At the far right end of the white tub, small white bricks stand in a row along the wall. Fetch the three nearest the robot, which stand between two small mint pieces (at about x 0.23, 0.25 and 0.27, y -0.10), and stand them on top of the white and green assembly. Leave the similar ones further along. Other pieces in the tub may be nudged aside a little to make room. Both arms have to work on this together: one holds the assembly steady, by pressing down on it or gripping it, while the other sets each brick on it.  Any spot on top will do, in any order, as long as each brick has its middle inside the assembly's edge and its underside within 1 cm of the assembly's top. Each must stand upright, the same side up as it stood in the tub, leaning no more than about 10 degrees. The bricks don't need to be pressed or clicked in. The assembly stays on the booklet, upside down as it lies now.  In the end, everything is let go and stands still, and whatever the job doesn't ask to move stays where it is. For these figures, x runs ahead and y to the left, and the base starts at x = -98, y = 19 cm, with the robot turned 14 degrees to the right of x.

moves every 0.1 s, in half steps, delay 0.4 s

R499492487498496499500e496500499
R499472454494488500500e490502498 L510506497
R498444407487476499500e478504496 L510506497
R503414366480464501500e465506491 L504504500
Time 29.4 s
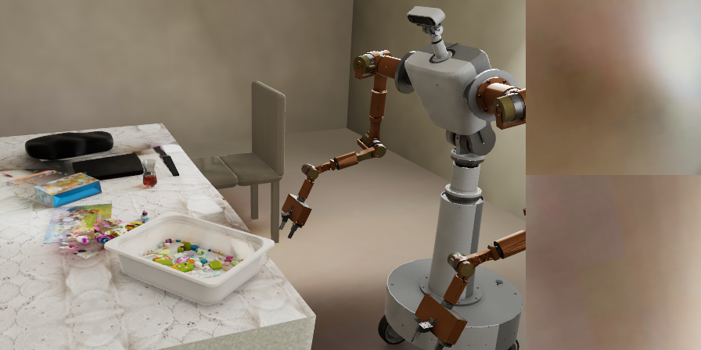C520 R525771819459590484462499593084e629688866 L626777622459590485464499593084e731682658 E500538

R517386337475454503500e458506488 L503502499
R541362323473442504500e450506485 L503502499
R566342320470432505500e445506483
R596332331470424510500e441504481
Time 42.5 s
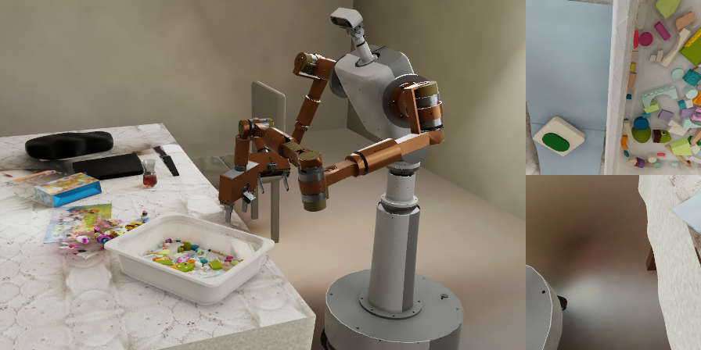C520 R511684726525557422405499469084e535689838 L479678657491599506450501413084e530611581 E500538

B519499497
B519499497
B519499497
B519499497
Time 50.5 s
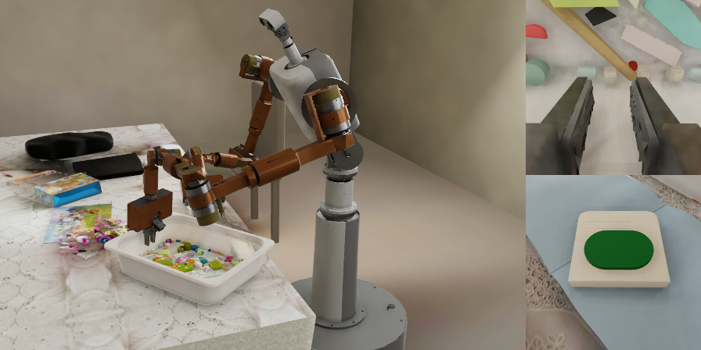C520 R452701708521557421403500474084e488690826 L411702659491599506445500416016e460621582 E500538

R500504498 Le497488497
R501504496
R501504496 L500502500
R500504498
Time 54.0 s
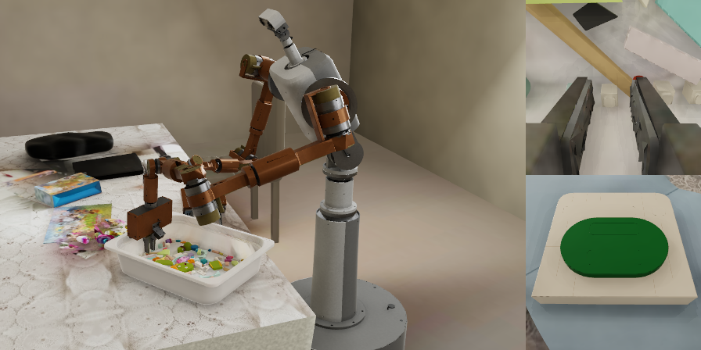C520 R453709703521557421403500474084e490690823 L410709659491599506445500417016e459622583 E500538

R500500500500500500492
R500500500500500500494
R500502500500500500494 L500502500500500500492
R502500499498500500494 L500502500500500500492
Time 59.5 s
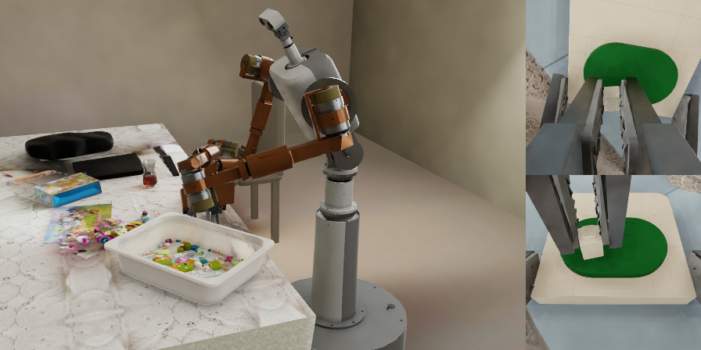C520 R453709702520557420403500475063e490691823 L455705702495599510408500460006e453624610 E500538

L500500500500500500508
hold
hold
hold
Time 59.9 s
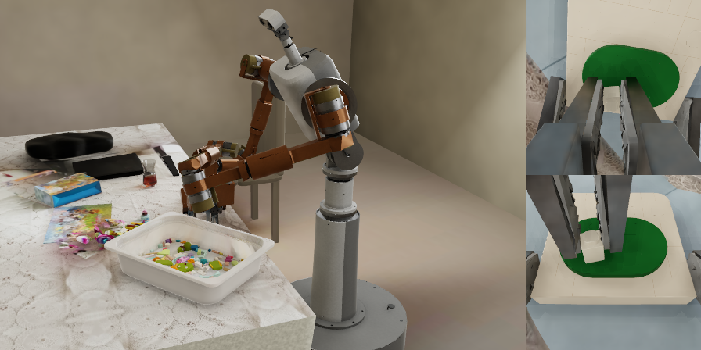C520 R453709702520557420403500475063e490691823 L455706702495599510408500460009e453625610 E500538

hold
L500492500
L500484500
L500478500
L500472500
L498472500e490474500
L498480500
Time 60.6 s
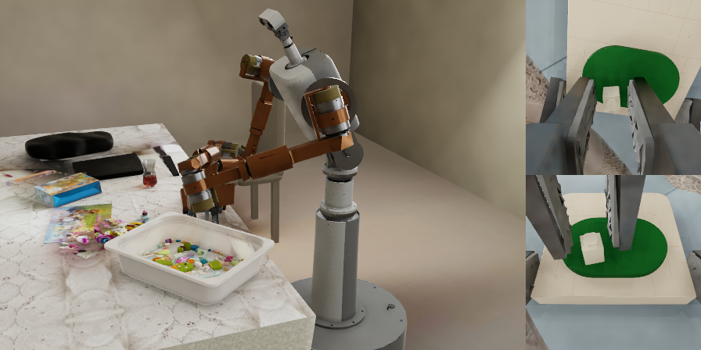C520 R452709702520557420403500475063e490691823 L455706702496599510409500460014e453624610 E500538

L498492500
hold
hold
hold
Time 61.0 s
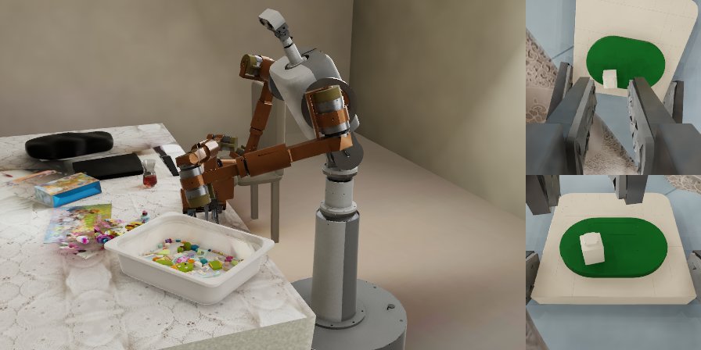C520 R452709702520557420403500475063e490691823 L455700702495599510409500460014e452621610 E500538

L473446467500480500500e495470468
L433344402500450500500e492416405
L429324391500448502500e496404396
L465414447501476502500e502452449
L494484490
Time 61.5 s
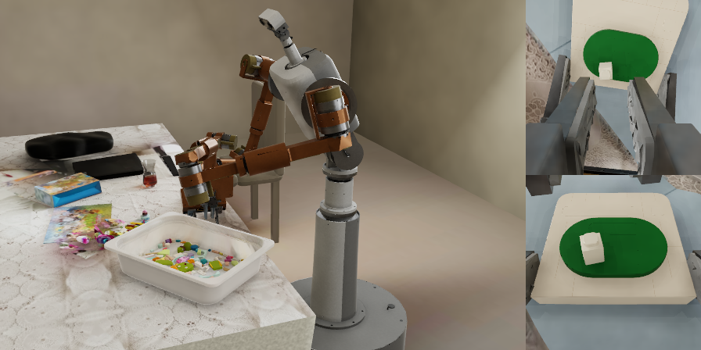C520 R452709702520557420403500476063e490691823 L454697700495599510410500457014e451618608 E500538

hold
hold
hold
L481512491500496498500e504506493
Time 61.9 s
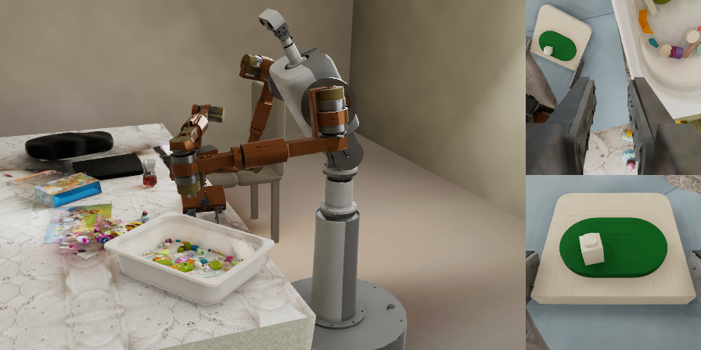C520 R452709702520557420403499476063e490691823 L443672685492599509425500434014e451605594 E500538

L435546470503486497500e513520472
L384584433503476497500e522536450
L358612388501470496500e532544436
L360622356498468500500e537542433
L389608352495472503500e534534442
L435570392495482503500e523522462
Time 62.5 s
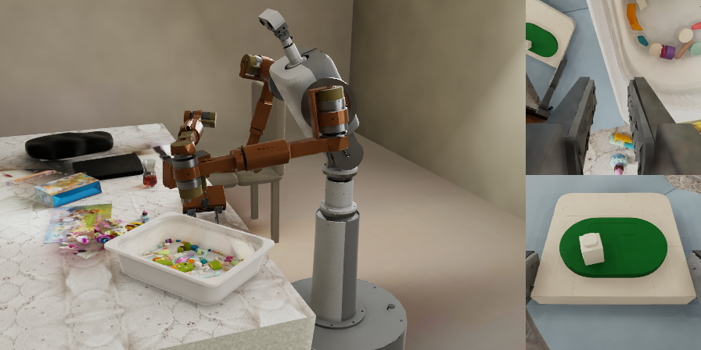C520 R452709702520557420403499476063e490691823 L434679681493599510428502430014e452608590 E500538

L478528456498494500500e510510484
L498504493
L500498502
hold
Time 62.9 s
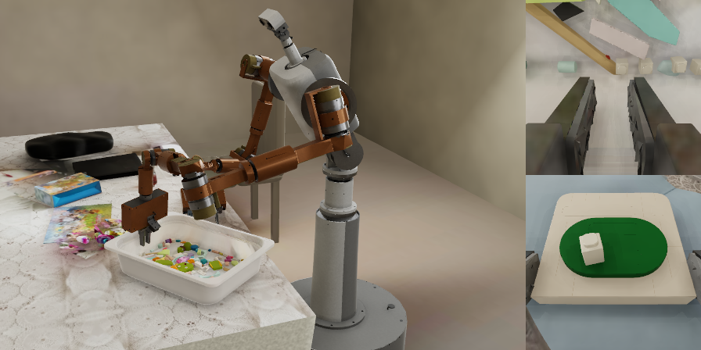C520 R452709702520557420403499476063e490691823 L407702652491599506445500417014e459616579 E500538

hold
hold
L500504502500500500505
L500506502500500502505
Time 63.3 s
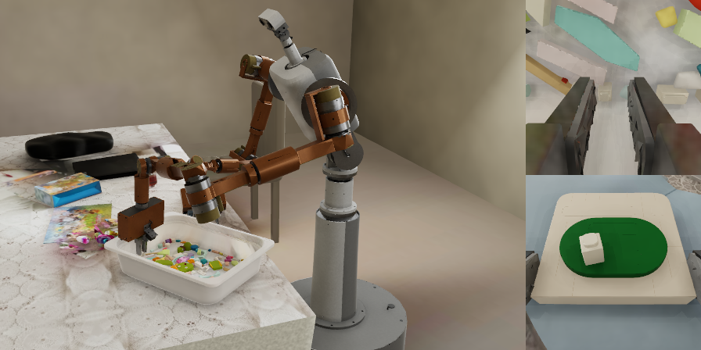C520 R452709702520557420403499475063e490691823 L406705648492599505446500416014e460617577 E500538

L500506502
L500506500
L498504500
hold
L500504502500500498493
L500504502500500498493e496488501
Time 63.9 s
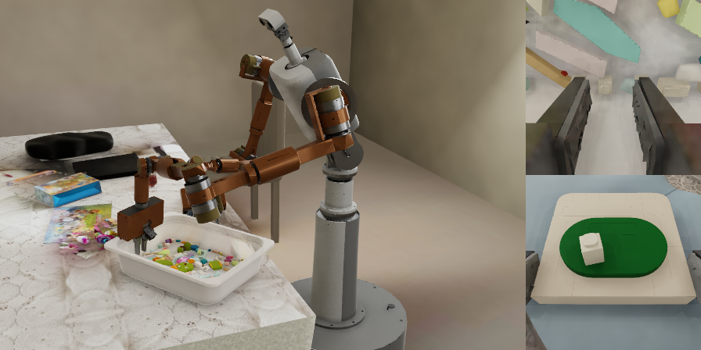C520 R452709702520557420403499475063e490691823 L405705649490599506446500416018e460617577 E500538

L500504502e496486499
L498504500
L498504500
hold
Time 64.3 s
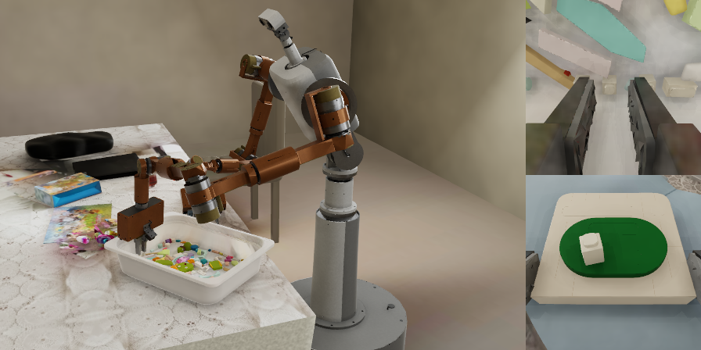C520 R452709702520557420403499475063e490691823 L405706650491599506446500416013e460617578 E500538

L500504500
L500506500
L500504502
Le496488499
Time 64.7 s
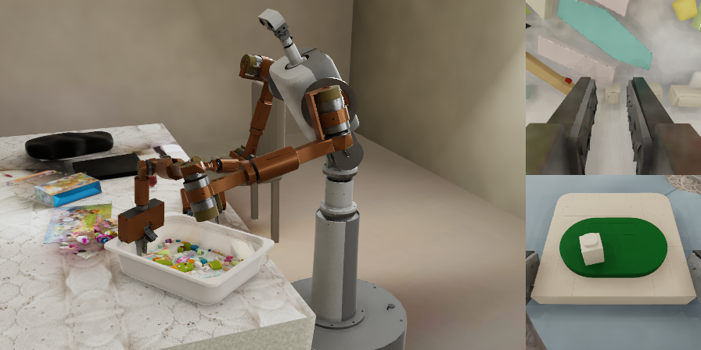C520 R452709702520557420403499475063e490691823 L405707650492599506446501416013e459616578 E500538

Le497486497
hold
hold
hold
hold
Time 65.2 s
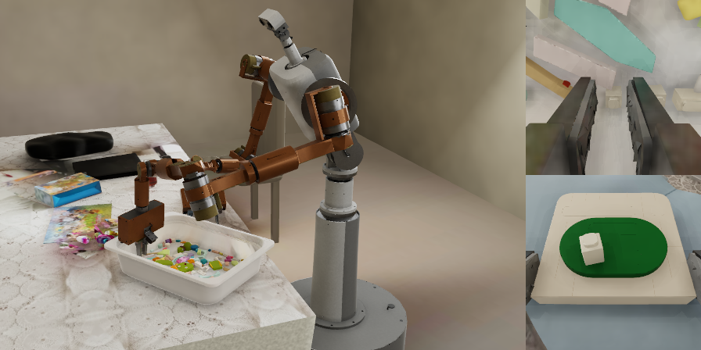C520 R452709702520557420403499475063e490691823 L405708650492599506446500416013e459616579 E500538

hold
L498500500
L496502499
L496502499
L496500501
L496502501
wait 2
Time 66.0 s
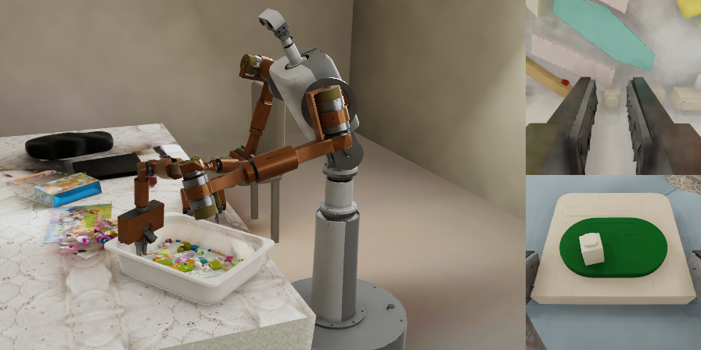C520 R452709702520557420403499475063e490691823 L405708650492599506446500416013e459615579 E500538

hold
hold
L498502500
L498504500
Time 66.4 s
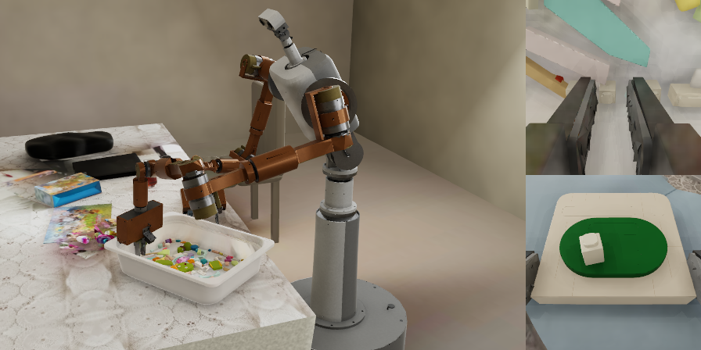C520 R452709702520557420403499475063e490691823 L404708650492599506446500416013e458615579 E500538

hold
hold
L500502500
L500504500
L500504500
Le498490500
Le496488499
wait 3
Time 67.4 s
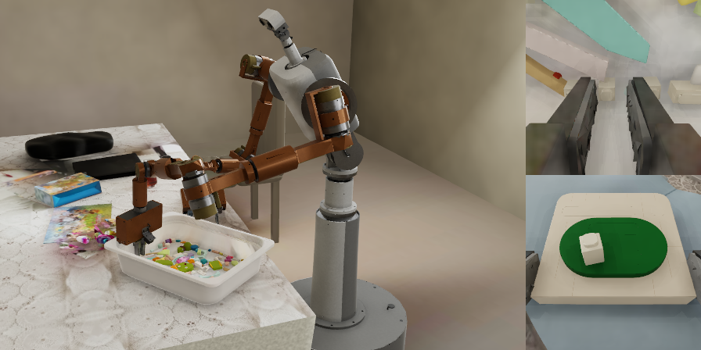C520 R452709702520557420403499475063e490691823 L404709650491599506446500416013e458615579 E500538

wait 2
L502500500
L501498502
L501498502
L503500503
L503500503
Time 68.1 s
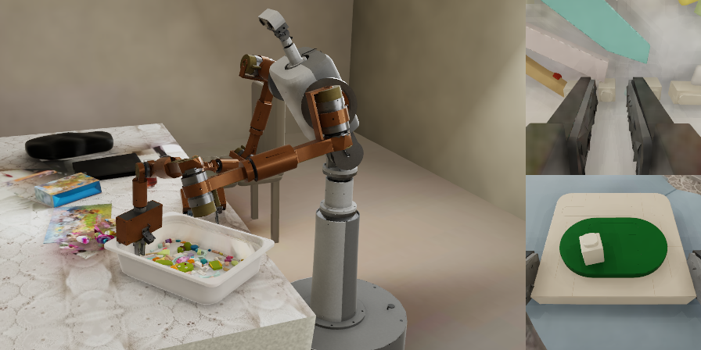C520 R452709702520557420403499475063e490691823 L404709650491599506446500416013e458614580 E500538

L503500503
hold
hold
hold
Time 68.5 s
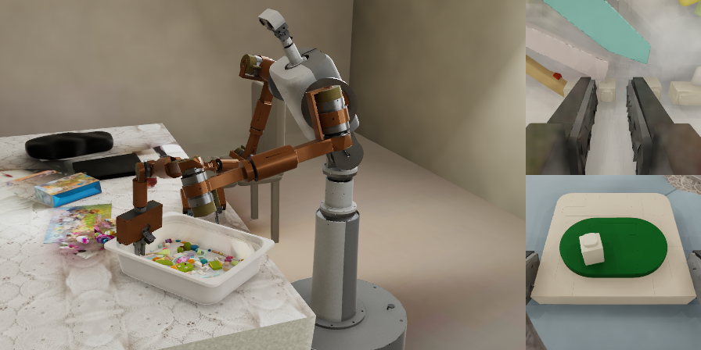C520 R452709702520557420403499475063e490691823 L404709650491599506446500416013e458614580 E500538

hold
L501500502
hold
L501500502
L503500505
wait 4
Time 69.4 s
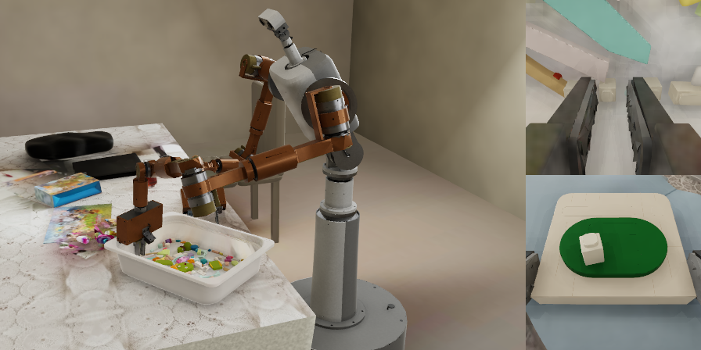C520 R452709702520557420403499475063e490691823 L404709650491599506446500416013e458614580 E500538

hold
L501498502
hold
L501500502
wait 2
L500496500
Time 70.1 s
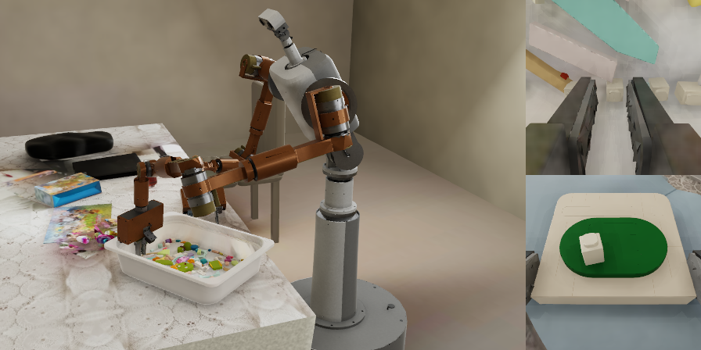C520 R452709702520557420403499475063e490691823 L404709651491599506446500416012e458614580 E500538

L499494498
L497492497
L497492495
L497496495
L499498498e497486497
L499498498e497484497
L497498497
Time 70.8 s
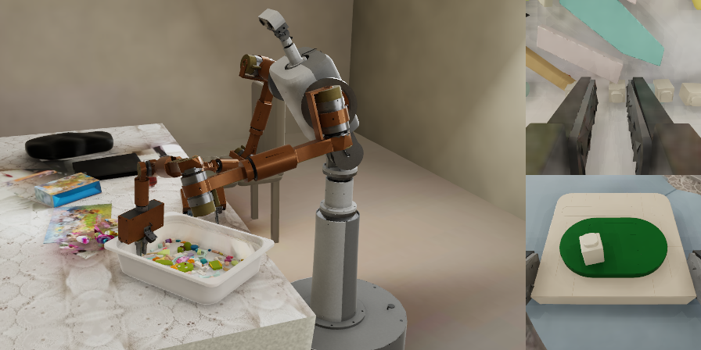C520 R452709702520557420403499475063e490691823 L405708651491599506446500416012e458614580 E500538

hold
L498502500
hold
hold
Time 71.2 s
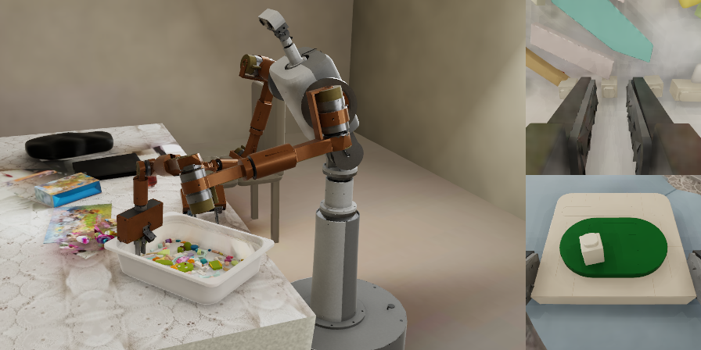C520 R452709702520557420403499475063e490691823 L404708651491599506446500416012e457612580 E500538

hold
hold
L502502499
L502504499
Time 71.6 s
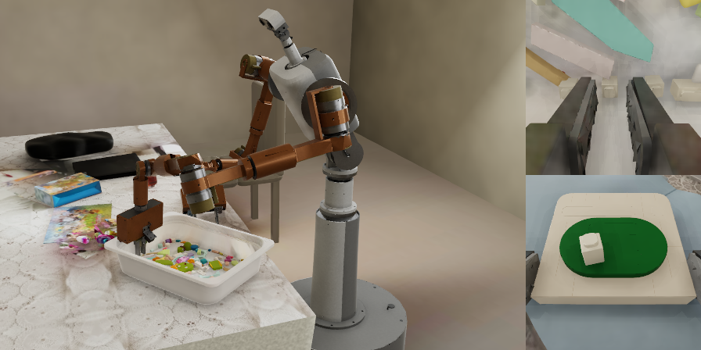C520 R452709702520557420403499475063e490691823 L404708651491599506446500416012e457612580 E500538

L502504500
L502504500
L500504498
L500504500
L500504500
hold
L500504500
L500506500e496490501
Le496488501
hold
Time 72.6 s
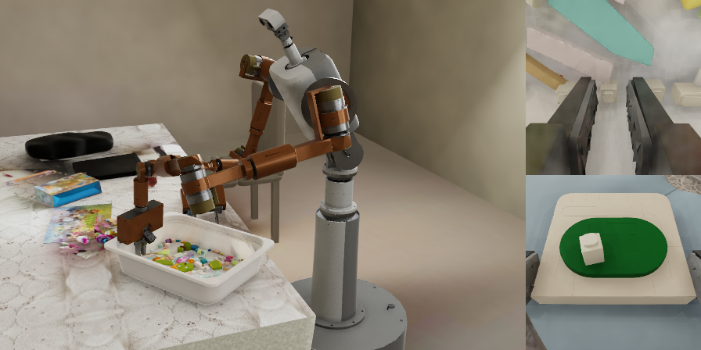C520 R452709702520557420403499475063e490691823 L404708651491599506446500416012e457612580 E500538

L500502500
hold
hold
L500500500500500500495
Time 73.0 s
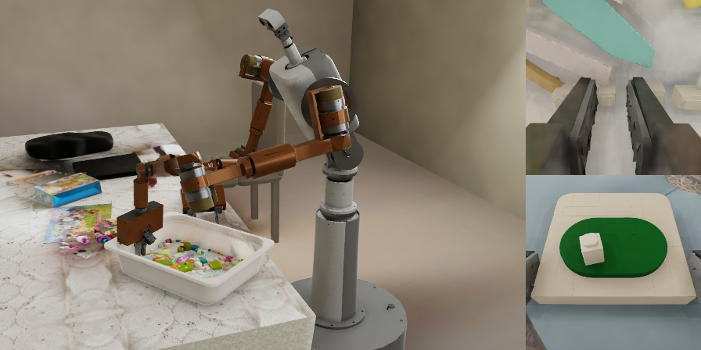C520 R452709702520557420403499475063e490691823 L404709650491599506446500416012e457611580 E500538

L500502500500500500495
hold
hold
hold
hold
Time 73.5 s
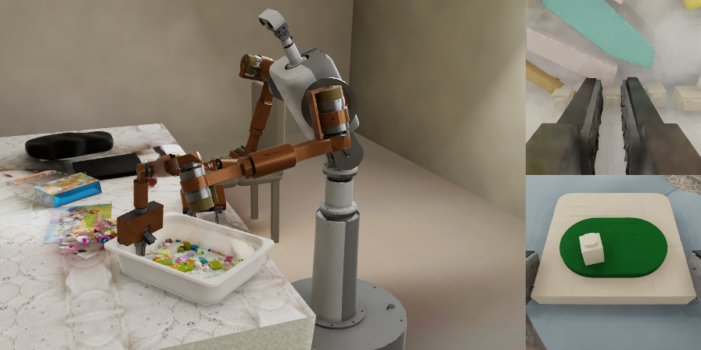C520 R452709702520557420403499475063e490691823 L404709650491599506446500416007e457611580 E500538

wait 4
L500490500
L500482498
L502476499
L504472499
L505472497
L500480498
L498490500
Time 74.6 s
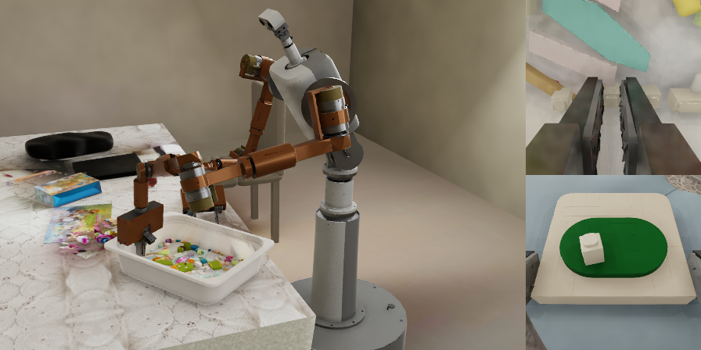C520 R452709702520557420403499475063e490691823 L405708650492599506446500416006e457610579 E500538

L500498500
hold
hold
L515484524502504500500e497494503
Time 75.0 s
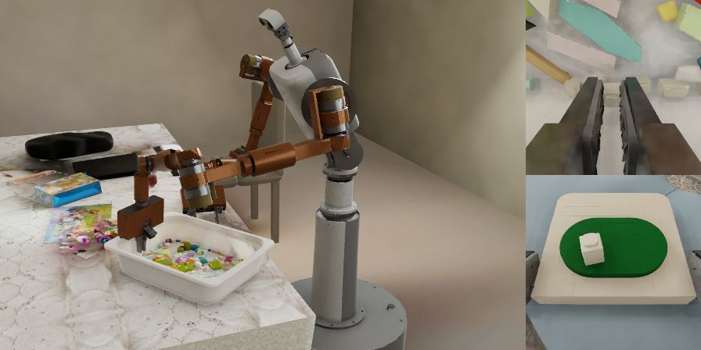C520 R452709702520557420403499475063e490691823 L405704649492599505446500416006e457608578 E500538

L556448583504512499500e486480523
L605408634502522499500e472462547
L642386643500530500500e468450562
L651388617499534504500e471446561
L632408577497530505500e479450555
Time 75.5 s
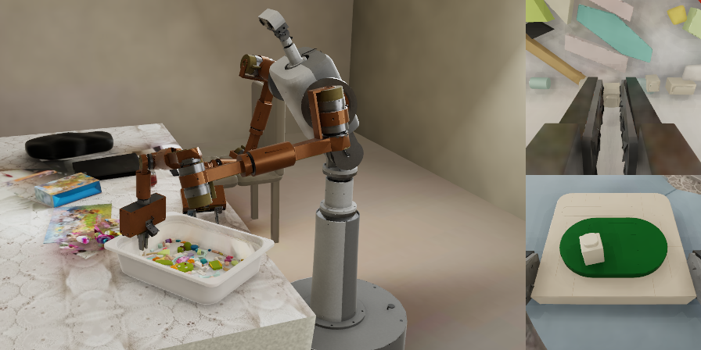C520 R452709702520557420403499475063e490691823 L409701653492599506444501417006e456606579 E500538

L584444537497518505500e487468536
L532480512499508504500e495488513
L503496503
hold
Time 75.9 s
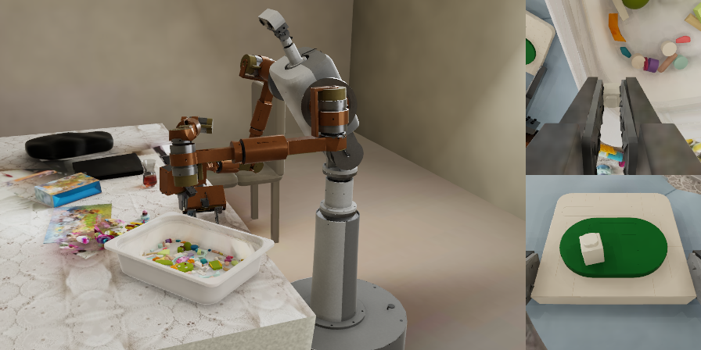C520 R452709702520557420403500475063e490691823 L439678680493599508428501431006e451597590 E500538

hold
hold
L506534516498508500500e497520520
L528610556498530500500e493566562
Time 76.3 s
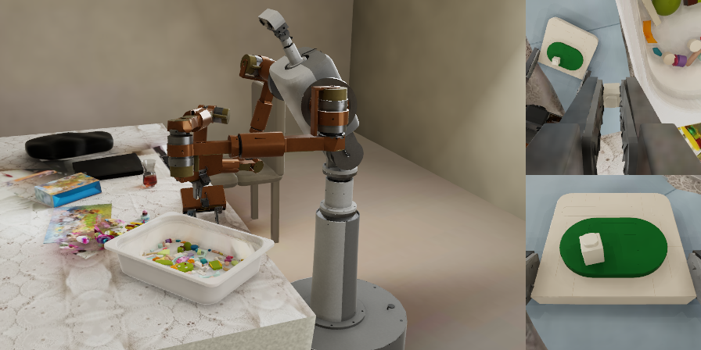C520 R452709702520557420403499475063e490691823 L447673684491599508424499436006e449595595 E500538

L556660583498548501500e496598592
L560630568498540501500e502584579
L532554530500518500500e502538533
L506510508
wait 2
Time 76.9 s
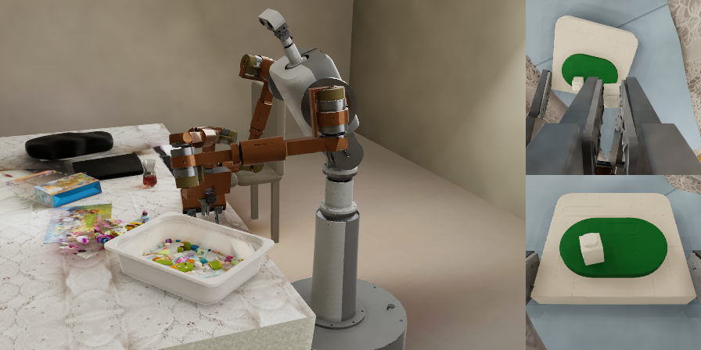C520 R452709702520557420403499475063e490691823 L454696695492599508411497455006e448606606 E500538

hold
L500510502
L499520504
L499520504
L500516502
L502512500
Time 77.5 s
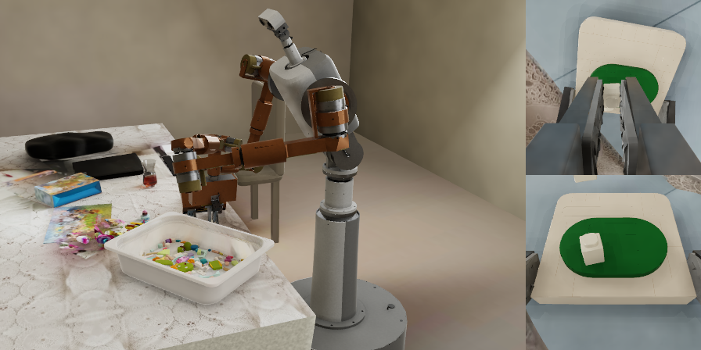C520 R452709702520557420403500475063e490691823 L456700698492599509409496460006e449610610 E500538

L502512500
L500510500
L500508500
L500506500e505516497
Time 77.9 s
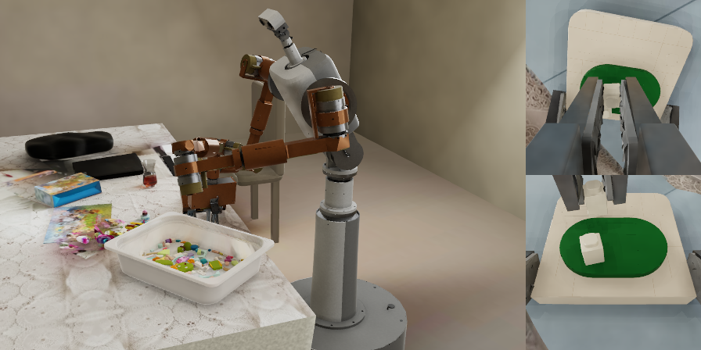C520 R452709702520557420403500475063e490691823 L456704698492599509409496459006e449612610 E500538

L500506500e505516497
L502504500
hold
L500500500500500500508
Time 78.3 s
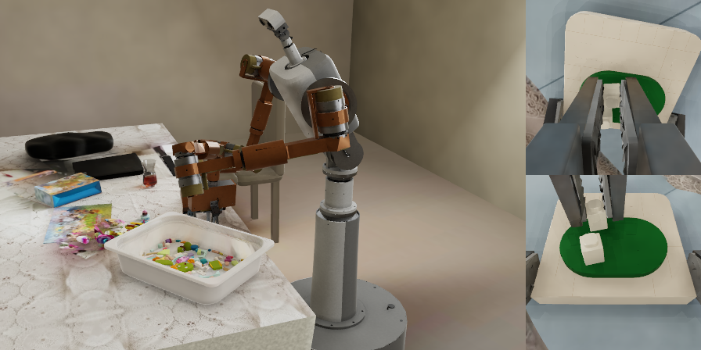C520 R452709702520557420403500476063e490691823 L456706698492599509409496459006e450614610 E500538

L500500500500500500508
hold
hold
hold
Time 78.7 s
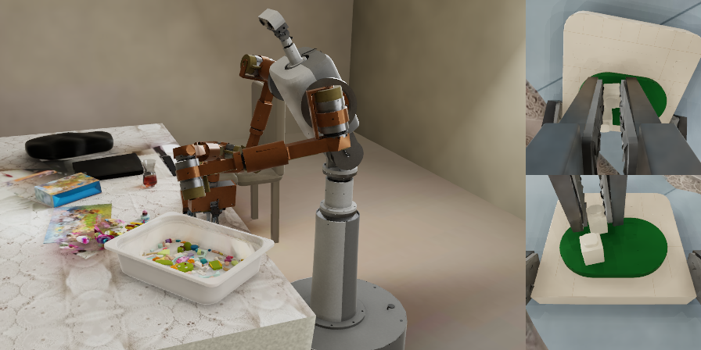C520 R452709702520557420403500476063e490691823 L456706698492599509409496459009e450615610 E500538

hold
L500492500
L500484500
L500478500
L500474500
L498472500
L498480500
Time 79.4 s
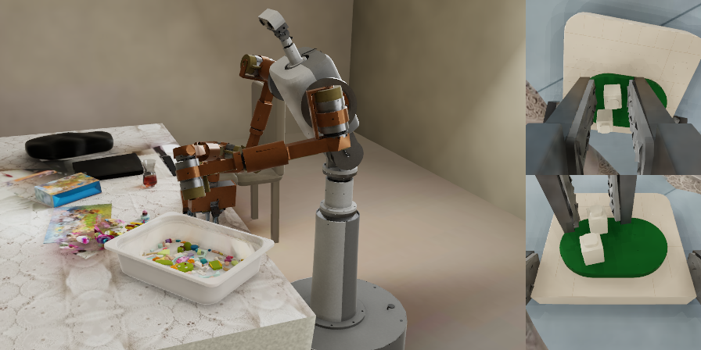C520 R452709702520557420403500476063e490691823 L456706698492599509409496459013e450615610 E500538

L500492500
hold
hold
hold
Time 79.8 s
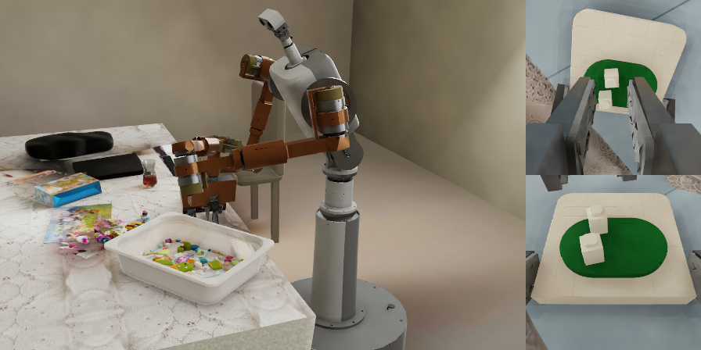C520 R452709702520557420403500476063e490691823 L456701698492599508409496459013e449612610 E500538

L480464481500488498500e496478481
L450384443500466498500e495430437
L436324417502452499500e499396409
L455354432502462500500e506414425
L482436471501486502500e504464468
L499490496
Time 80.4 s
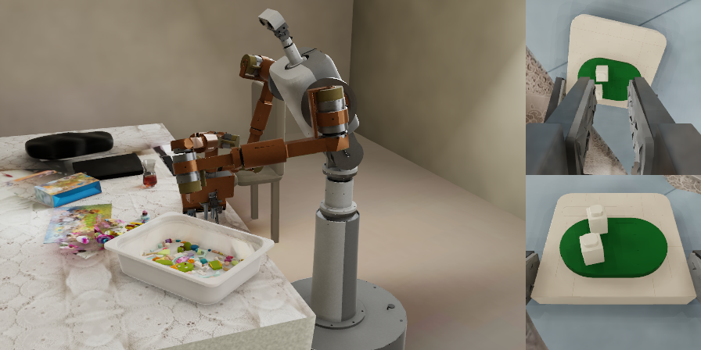C520 R452709702520557420403500476063e490691823 L453693695493599508412498452013e449608606 E500538

hold
hold
hold
L482512496500496498500e501508494
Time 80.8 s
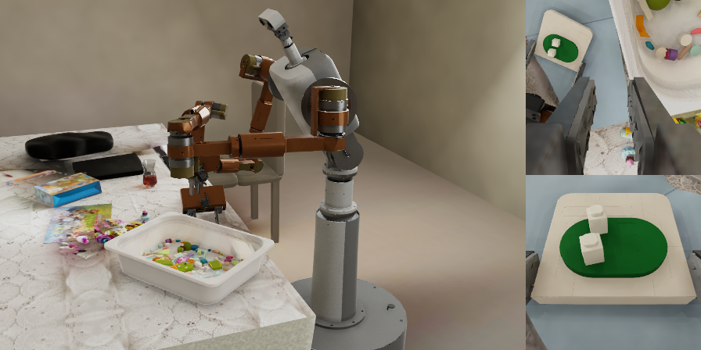C520 R452709702520557420403499475063e490691823 L445669684491599508424498435013e449594594 E500538

L437548479503486495500e508528477
L389590449505474495500e519550457
L363622410503468497500e525564446
L365636377499468498500e530564445
L395622370496474501500e530554454
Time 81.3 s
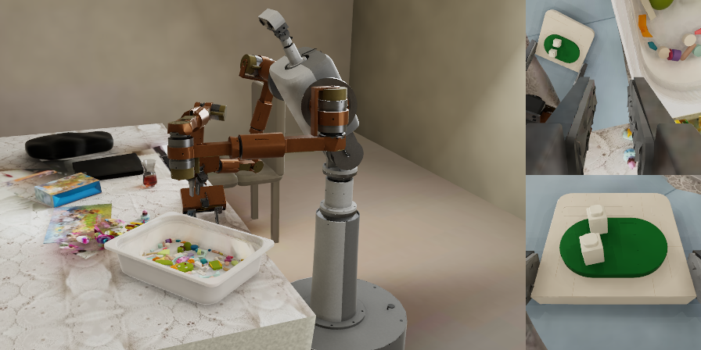C520 R452709702520557420403499475063e490691823 L442672683492599509425500433013e450596593 E500538

L440580407496484501500e520534468
L479532460498494500500e509514488
L497504495
hold
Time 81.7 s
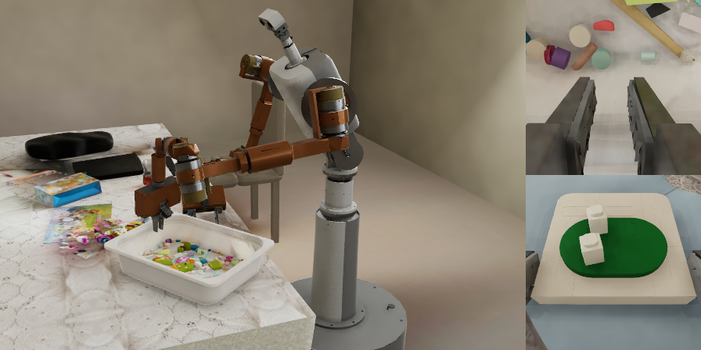C520 R452709702520557420403499475063e490691823 L413697663491599508442501419013e455607583 E500538

hold
hold
L498506501
L497508503
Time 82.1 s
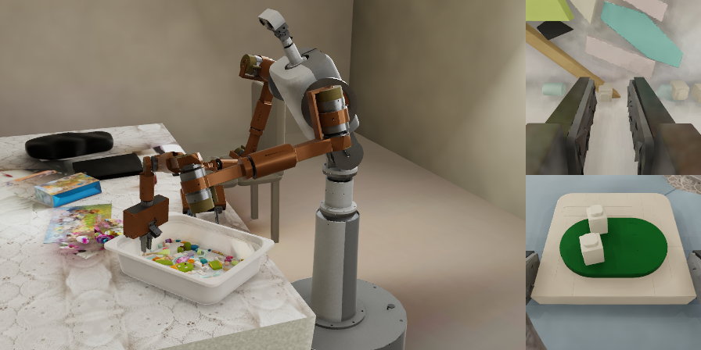C520 R452709702520557420403499475063e490691823 L408705653491599505446500416013e457611580 E500538

L497508503
L497508503
L497508503
L498504501
L500504502
L500506502
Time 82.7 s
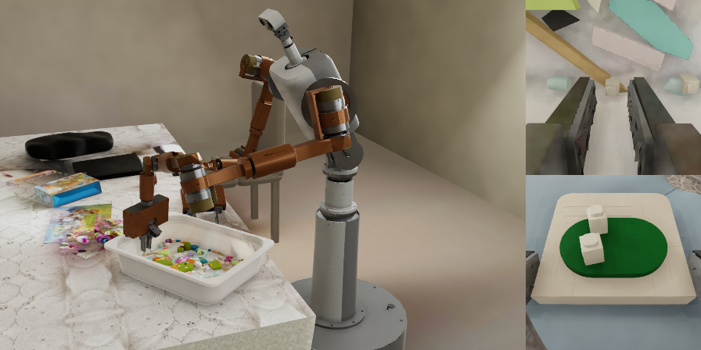C520 R452709702520557420403499475063e490691823 L408706655491599506446500416013e457612580 E500538

L500506500
L500504500
L500504502
L500504500
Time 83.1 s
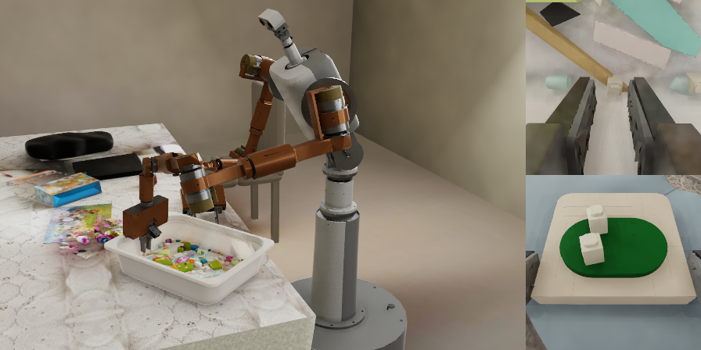C520 R452709702520557420403499475063e490691823 L408707656491599506446500416013e457612581 E500538

L500504500
L500504500
L500506500
L500504500e496490501
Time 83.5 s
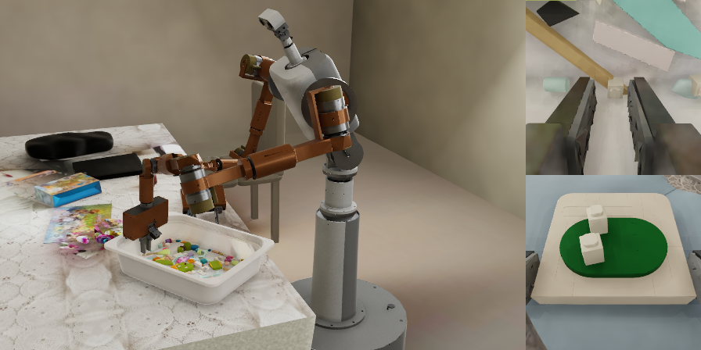C520 R452709702520557420403499475063e490691823 L408707656491599506446501416013e457613582 E500538

L500504500e496490501
L498504500
hold
hold
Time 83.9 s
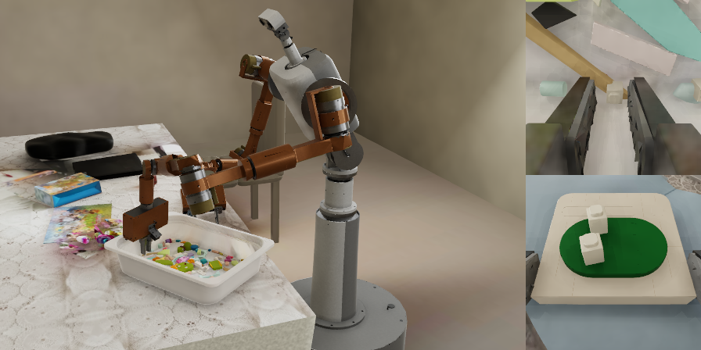C520 R452709702520557420403499475063e490691823 L408709655491599506446500416013e457613582 E500538

L500502500
hold
hold
L500500500500500500494
L500502500500500500494
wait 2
